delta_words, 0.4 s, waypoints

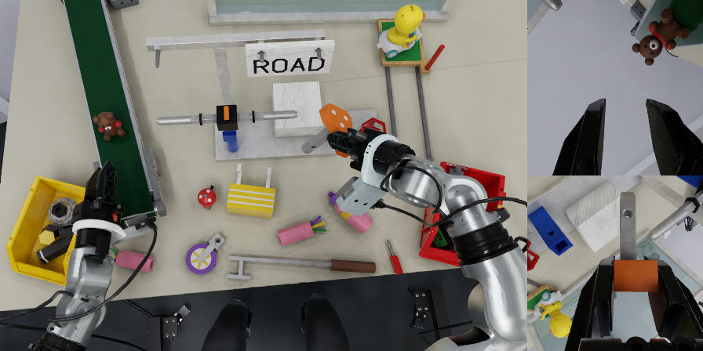R 117 638 244, -50 70 50, -78 -62 8, 22. L -256 661 202, -4 16 99, -70 70 -14, 28. Camera 821, 0 96 28, 100 0 0

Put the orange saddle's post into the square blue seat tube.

R right 28 down 3 away 33 tipaway 14 ccw 1 tipright 29 close 11 L right 0 tipaway 0 close 1
